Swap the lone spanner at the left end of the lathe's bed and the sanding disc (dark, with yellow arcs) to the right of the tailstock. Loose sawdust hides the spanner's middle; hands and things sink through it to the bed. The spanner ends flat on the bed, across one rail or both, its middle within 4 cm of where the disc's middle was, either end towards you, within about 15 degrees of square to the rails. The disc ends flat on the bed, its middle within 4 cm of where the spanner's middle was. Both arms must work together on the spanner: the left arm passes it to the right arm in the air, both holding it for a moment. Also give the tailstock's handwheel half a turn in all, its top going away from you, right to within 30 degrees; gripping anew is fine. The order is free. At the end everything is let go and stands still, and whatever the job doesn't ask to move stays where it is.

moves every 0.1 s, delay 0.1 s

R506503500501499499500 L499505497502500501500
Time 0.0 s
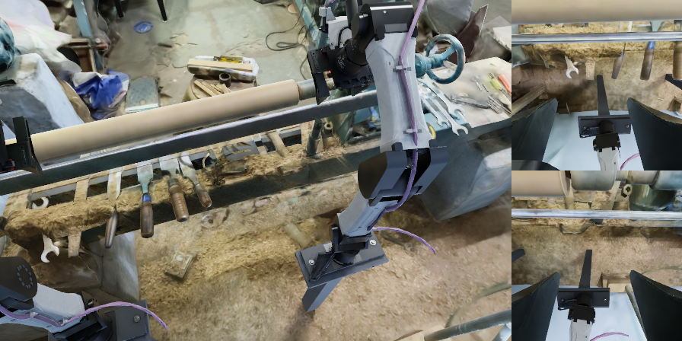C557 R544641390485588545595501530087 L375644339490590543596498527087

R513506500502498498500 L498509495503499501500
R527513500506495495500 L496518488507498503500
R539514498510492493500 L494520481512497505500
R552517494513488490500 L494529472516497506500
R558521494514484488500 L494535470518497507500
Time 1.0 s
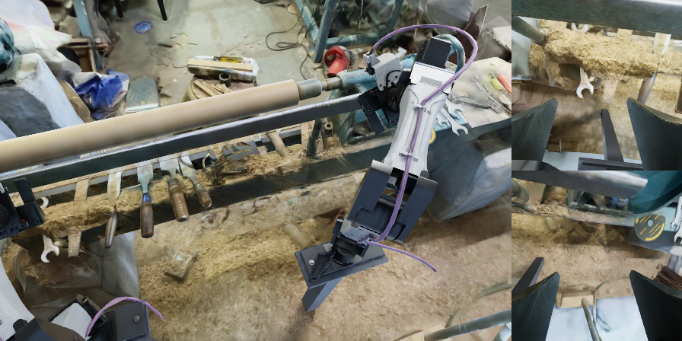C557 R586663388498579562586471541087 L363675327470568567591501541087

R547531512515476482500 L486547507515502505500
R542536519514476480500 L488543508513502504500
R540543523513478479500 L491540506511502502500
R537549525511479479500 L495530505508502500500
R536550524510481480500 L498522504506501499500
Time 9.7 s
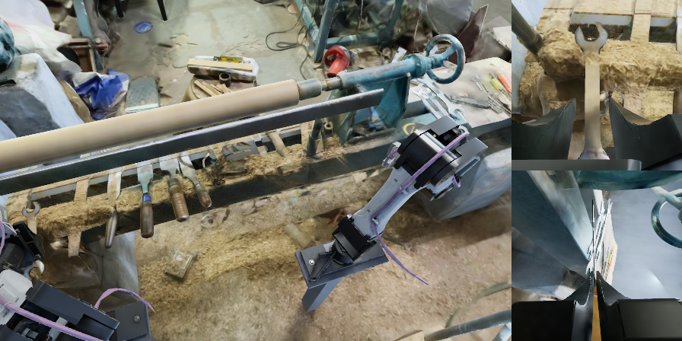C557 R628700402502530595511405530003 L358694325473547584595497532040

L498498501
L498499500
hold
hold
hold
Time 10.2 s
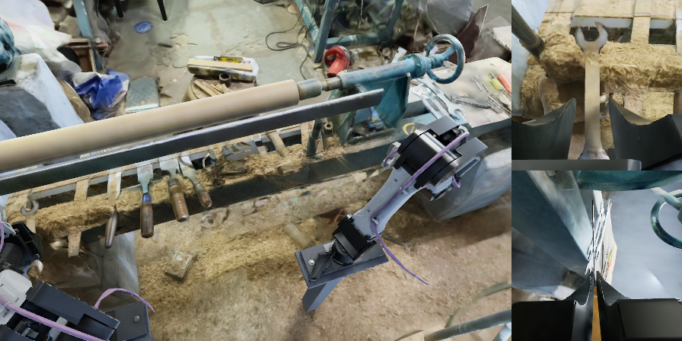C557 R627700402501530595511405530003 L357694325472546584595498532040

hold
R495499495497501502498 L504498499500503500490
R492497490495502504498 L507495499500507500490
R483490479492504505498 L517490499500516500490
R478484472489506504498 L525484499501524501490
R468481466486506503498 L531479500503532503490
R462480465485507501498 L534475502505537505490
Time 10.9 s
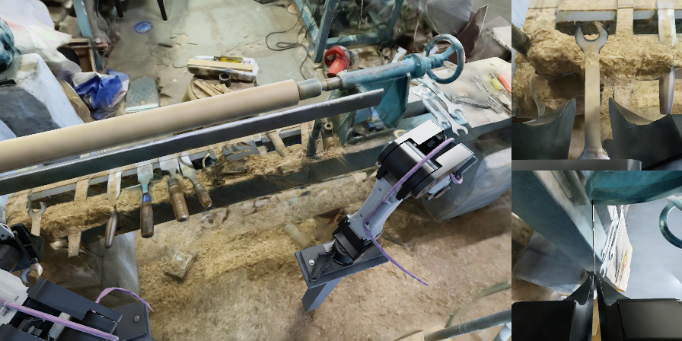C557 R616697393499543590526413541003 L364690322490551586598492516040

R453482470484505498498 L535476506506539507490
R445485476484503497498 L534478509508539509490
R441489480483503497498 L535482513509536510490
R441492479483504498498 L539488516510534509490
R442493479482506498498 L544491517508532506490
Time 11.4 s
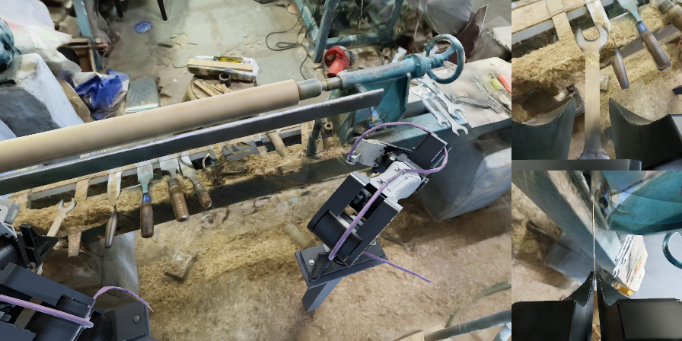C557 R587688383496560580524423559003 L379683323528549583595495471040

R445493478482508499498 L548494517506531502490
R451491480486510497498 L549495516505529500490
R457483485492513495498 L551496515503528497490
R461486488499515493498 L552495514502527495490
R464489490504517492498 L553495512500526494490
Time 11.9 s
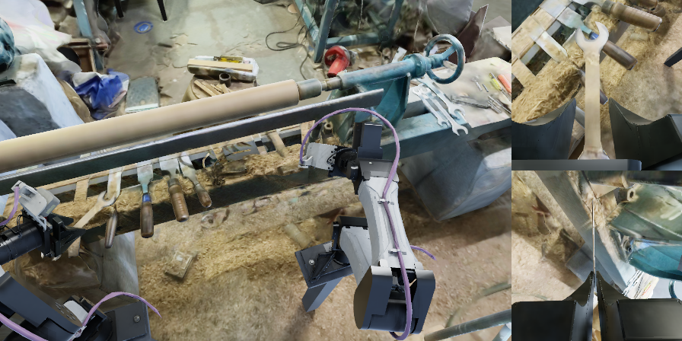C557 R555688376489575566516436575003 L398680330557548567575503434040

R465492492511518491498 L548496510499523494490
R464495495516519490498 L544497507498520493490
R464499500522519490498 L533498505497514493490
R464502503525518490498 L526499503497509493490
R469505508527516491498 L517500501496505493490
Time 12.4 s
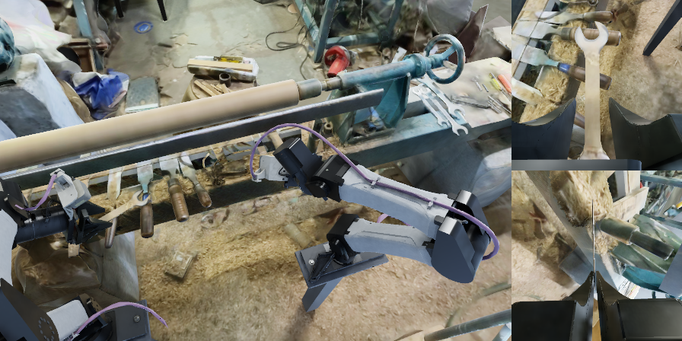C557 R530691374499567574509427567003 L412679333573548549554505416040

R472506512529513493498 L512500499496502493490
R476507515529510494498 L509500498496501493490
R482511515527508492498 L509500497496500493490
R489513513523506490498 L509501497496501493490
R493512511520505488498 L509501497496501493490
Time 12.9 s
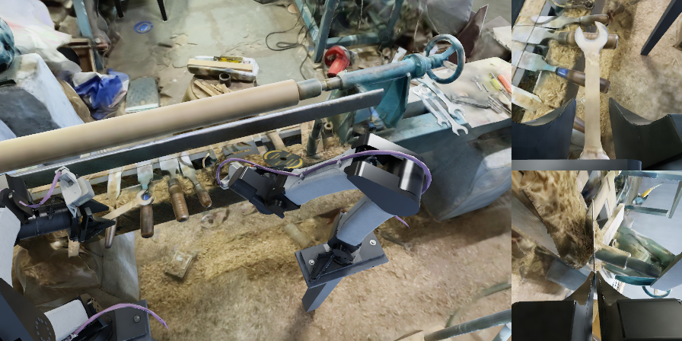C557 R514700380506543590514410542003 L413679333574548548553503415040

R499511508516504487498 L507501498497500494490
R503511505513503486498 L505500498498500496490
R507510502510503487498 L504500497498500497490
R508510501508503487498 L503501498
R508507500506502489498 L501502499
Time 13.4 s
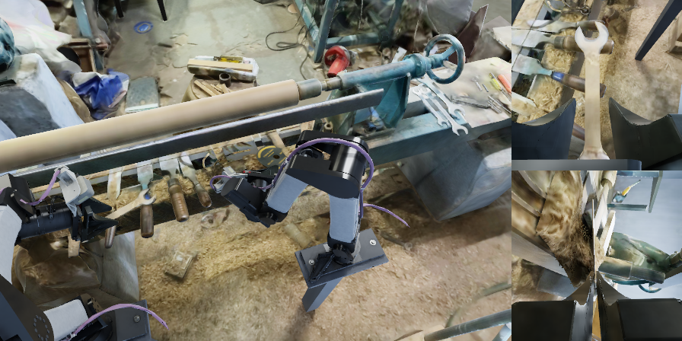C557 R511706384509529595511405528003 L415678333576545546552499415040

R508507499504502490498 L500502499
R508505498502502490498 L500502499
R507504498501502492498 L500502499
R506503498501501493498 L500502499
R506503498501501494498 L500502499
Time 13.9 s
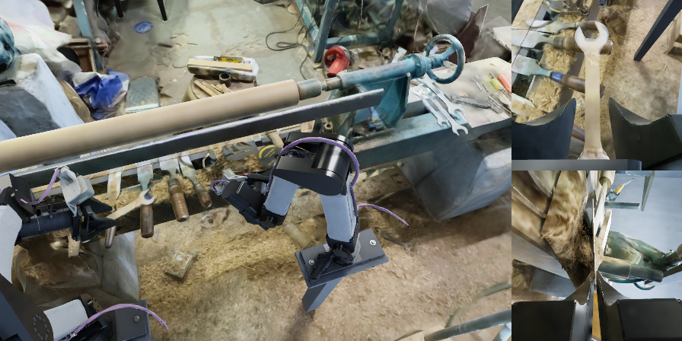C557 R512707384511526596508404526003 L415678333576545546552499415040

R506503498501501494498 L500502499
R506503498501502494498 L500502499
R505502498501501495498 L500502499
R503501498500501497498 L500502499
R501501498 L500502499
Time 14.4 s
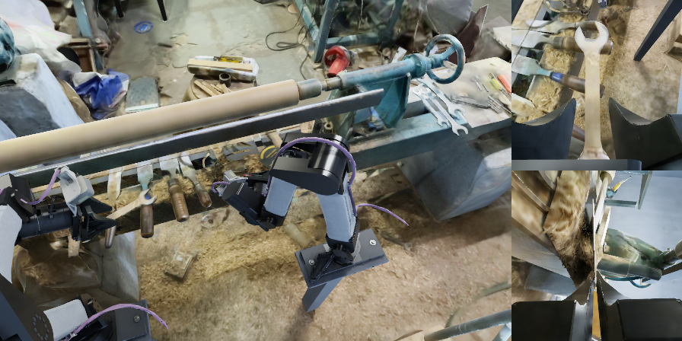C557 R513708384513525596504403525003 L415678333576545546552499415040

L500502499
R497500500
R497500500
R497500500
R497500500
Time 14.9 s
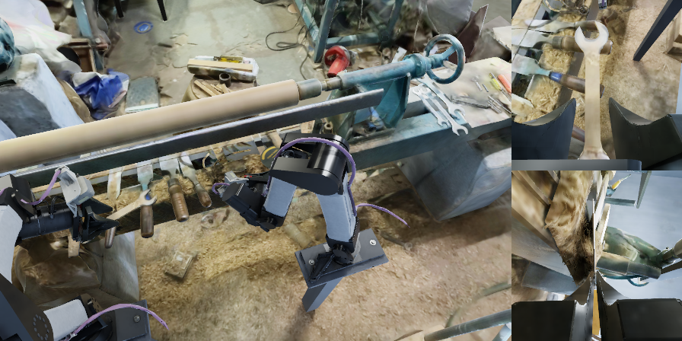C557 R514708383514525596502403525003 L415679333577545546552498415040

R497500501
R497500501
R497500501
R497501501500499501540
R497502501500499501540
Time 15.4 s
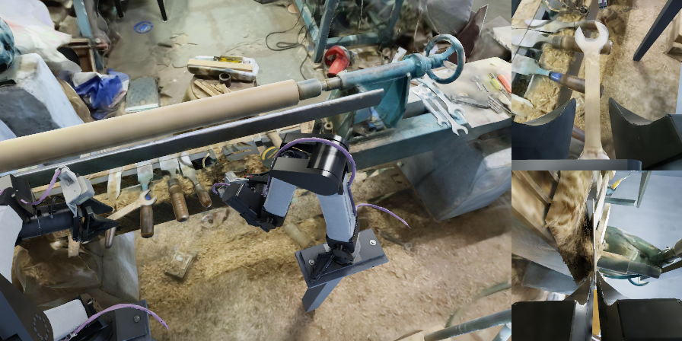C557 R514708383514526596503403525014 L415679333577545546552498415040

R498504501501500500540
R501504500501501499540
R502502500501501499540
R501500501502501500521
hold
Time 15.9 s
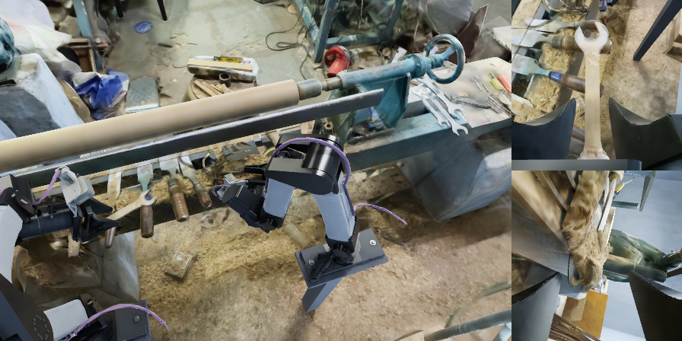C557 R513711383512527596504404527086 L415679333577545546552498415040

R502498500
R502497498
R502496495
R501496489
R500494485503502501500
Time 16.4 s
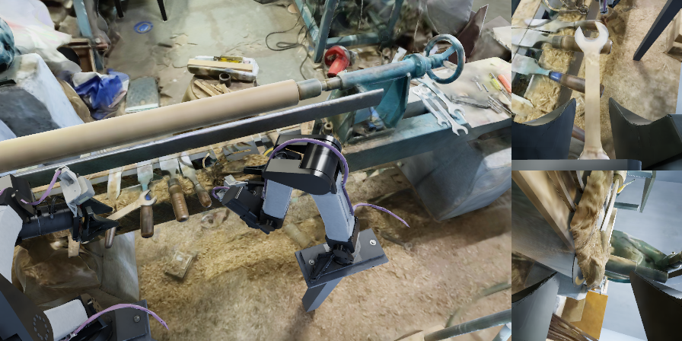C557 R513712381512529595498404529086 L415679333576545546552498415040

R498490482504503505500
R496486481506504508500
R494478483504504513500
R493473485502505517500
R492465488495506520500 L504500501501501500490
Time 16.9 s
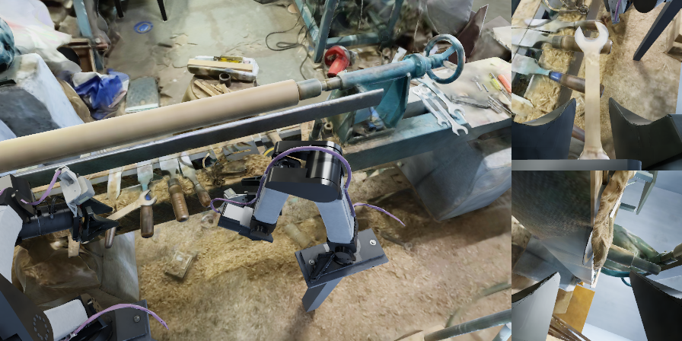C557 R514710373515532594489406533086 L415679333576545546552498415040

R489464489488505522500 L507500501500503500490
R486471489480504526493 L516499503500506500490
R485479488474503526493 L521498506501508500490
R485493487468501525500 L529498507500509499490
R484502486465499525500 L534498506499510498490
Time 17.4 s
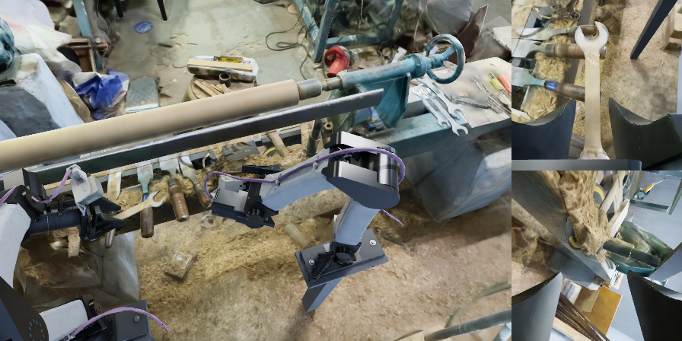C557 R511698368508557582515418556080 L422679334581545539543501410040

R481503482464494525500 L536498505497511497490
R477499478465490526500 L536498505497511497490
R472489475467485528500 L536498507497511497490
R469482473469483529500 L536497508497511497490
R468471470472479531500 L536496509497510497490
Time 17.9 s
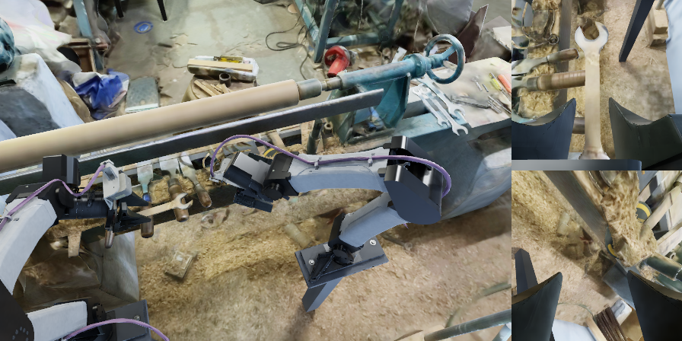C557 R504697361476583551533458584080 L438681335588543521524499403040

R468464468475476533500 L536494511499509498490
R471454465479473534500 L536491513500507498490
R473446463483471535500 L536490514500505498490
R476445463487471534500 L536490514499503498490
R479447463490471533500 L536491514499502498490
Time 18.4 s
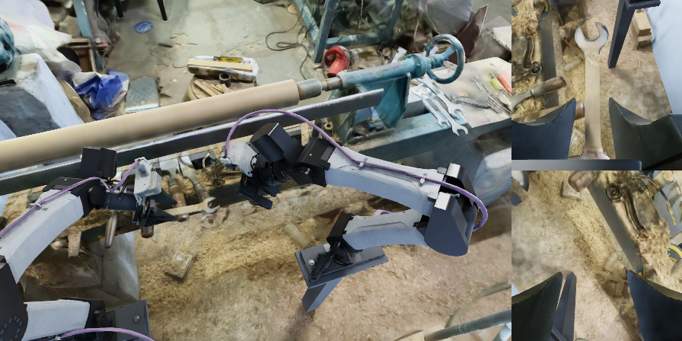C557 R495682351433572519520493598080 L454682337591541509509500400040

R482459468493475527500 L536492513498502499490
R484470474496479522500 L536493513498502499490
R489487482497486514500 L533491515499501499490
R494500489498492507500 L530488517500501499490
R499506493499496503500 L522487516
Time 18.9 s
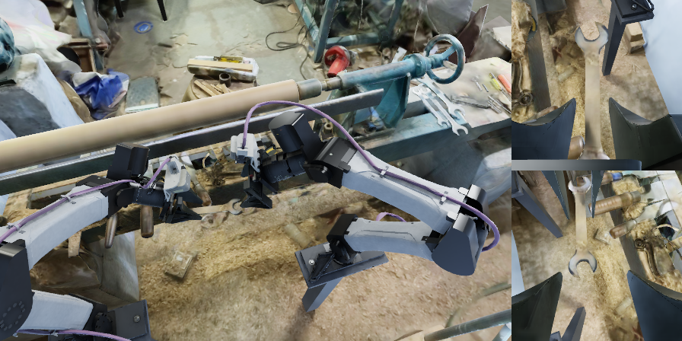C557 R488671343414552498499502600080 L468684338592540500502496400040

R501505497 L517487515
R502504499 L511486513503498499490
R502503499 L507485513504498499490
R502503499 L505485513505498498490
R502502499 L505485514505499498490
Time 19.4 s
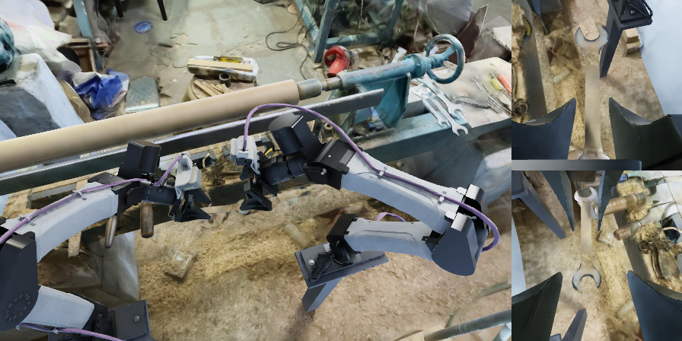C557 R488672342414551497498502600080 L471684339591540499502494400040

R501502499 L504486513505499499490
R501501500 L504486512504499499490
L503488509504499499490
L502493505
L501497502
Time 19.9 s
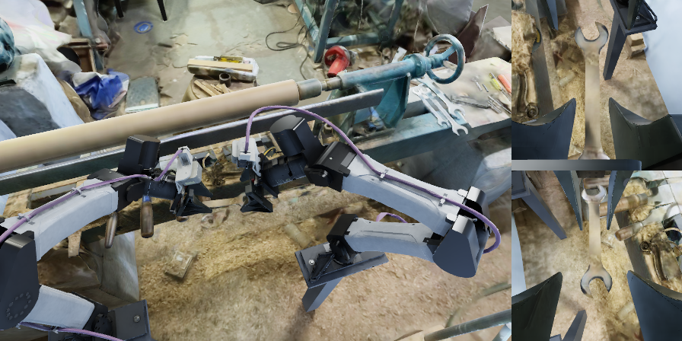C557 R488673342414550496497502600080 L472681342592539501503497400040

L501497502
L501497502
L501497501
hold
hold
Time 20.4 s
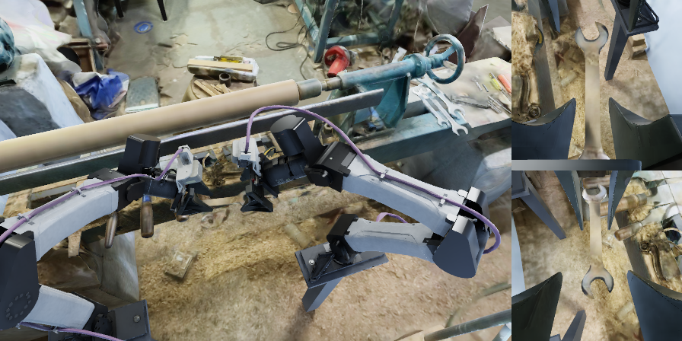C557 R488673342414550496497502600080 L472681342592539502503498400040

hold
R499503501500500499495
R498506501500500499495
R495513501
R493520501
R493527500499500497494
R492529499499500496494
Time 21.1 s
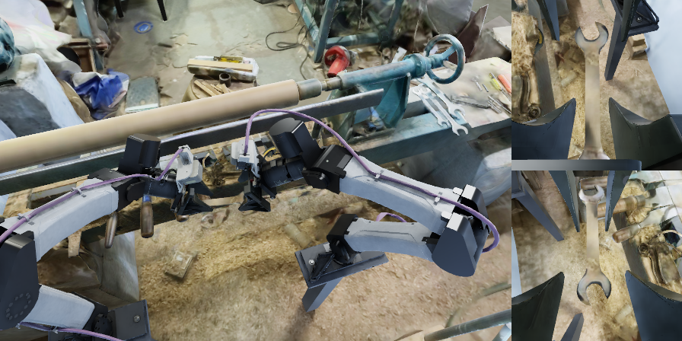C557 R486677343413549497497501600073 L472681342592539502503498400040

R493526498499500496500
R495523498499501496500
R497517498499501497500
R497513498499501497500
R498508498
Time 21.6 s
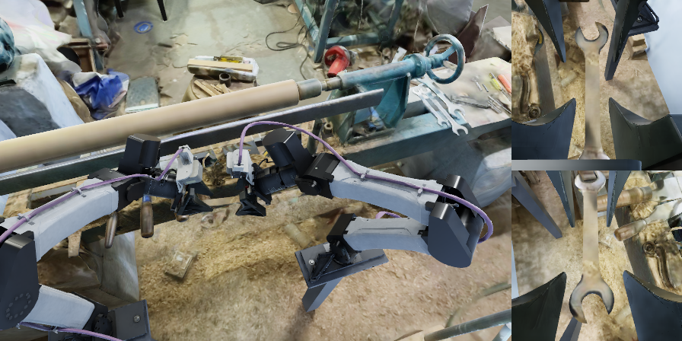C557 R485684343414551496496500600070 L472681342592539502503498400040

R498505498
R499504498499501498460
R499504497498501498460
R499504497498501498460
R499503499499501498460
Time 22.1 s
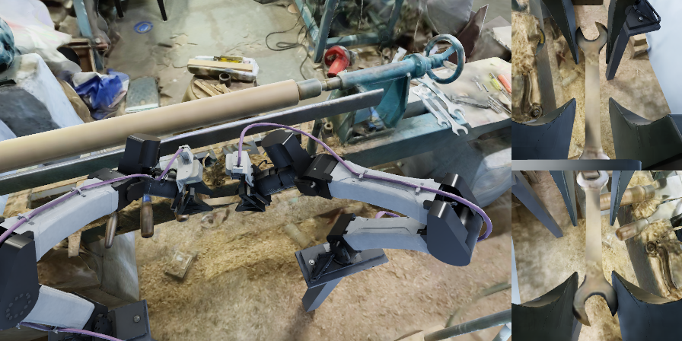C557 R484685343414551496496501600041 L472681343592540503503499400040

R499503499499501498460
R499503499499501499460
R499502500
hold
hold
